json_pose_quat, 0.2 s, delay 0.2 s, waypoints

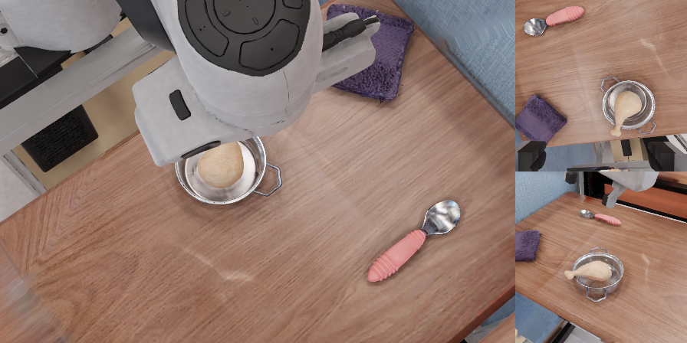R 310 38 179, -16 18 -97, -27 -95 -13, 78. Camera 515 -141 780, -25 22 -94, 65 76 0
{"arm": {"position": [0.310, 0.038, 0.179], "rotation": [0.077, -0.984, 0.132, 0.092], "gripper": 0.078}}

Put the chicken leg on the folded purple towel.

{"arm": {"position": [0.247, 0.038, 0.072], "rotation": [0.049, -0.947, 0.268, 0.169]}}
